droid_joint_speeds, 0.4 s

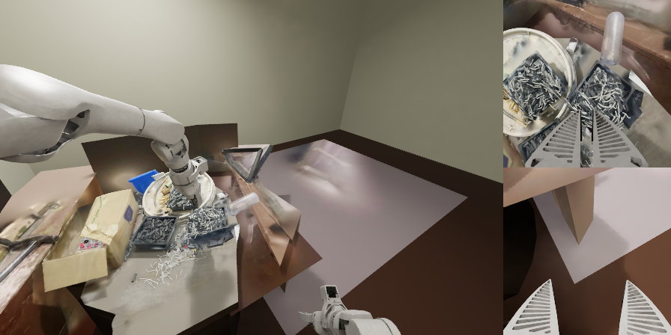R joints -67 0 -1 -101 1 -55 0, 432 -216 -152, 50 2 -87, 1 -100 -2, 119. L joints -56 28 135 -64 -102 46 -6, 695 256 159, 35 0 -94, -54 -82 -20, 19. Base. Camera 40 23 698, 87 1 -49, 1 -100 0

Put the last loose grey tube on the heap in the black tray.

[0.00, 0.00, 0.00, 0.00, 0.00, 0.00, 0.00, 0.01, 0.06, 0.79, 0.25, -0.21, -0.94, 0.18, 0.64, 0.83, 0.000, 0.000, 0.000]
